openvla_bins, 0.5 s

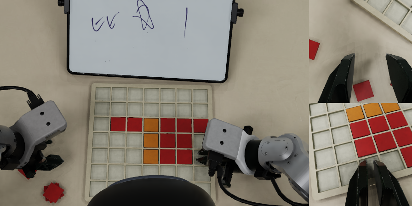R 83 92 886, -70 9 70, 26 -89 37, 8. L -170 81 866, 42 14 90, 54 75 -37, 38. Camera 864, 2 -39 -92

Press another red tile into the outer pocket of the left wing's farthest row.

128 128 128 128 128 128 25 104 142 126 137 119 97 135
